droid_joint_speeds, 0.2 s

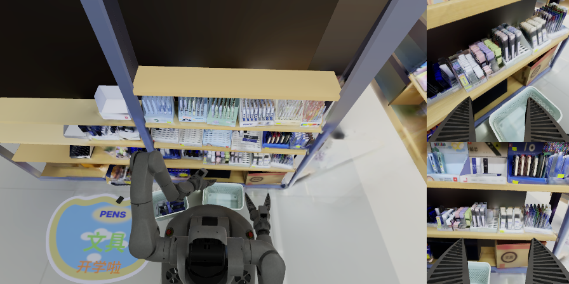R joints -128 3 9 -164 4 -17 5, 338 -270 539, 93 -2 -37, -1 -100 4, 116. L joints -80 4 170 -142 -128 -44 28, 478 14 477, 59 -38 -71, -60 -79 -7, 99. Camera -109 -12 1783, 54 0 -84, 2 -100 1

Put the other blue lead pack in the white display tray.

[0.00, 0.00, 0.00, 0.00, 0.00, 0.00, 0.00, 0.03, 0.16, 0.05, 0.41, 0.12, 0.35, -0.02, -0.18, 0.16]
